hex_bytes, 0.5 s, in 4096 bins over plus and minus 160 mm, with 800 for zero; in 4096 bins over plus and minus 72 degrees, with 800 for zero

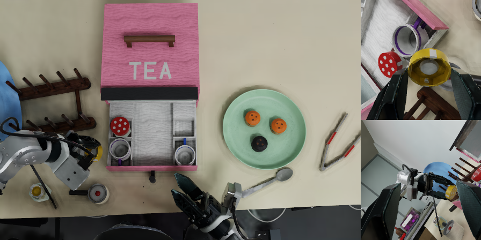R -5 804 92, -67 -38 64, 8 82 57, 57. L -193 853 170, 46 88 13, -68 44 -58, 41. Camera 930, 0 96 27, 100 0 0

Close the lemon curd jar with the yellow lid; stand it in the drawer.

7FD8047FF800800800523B9E5918D7A5BAAC696FFF
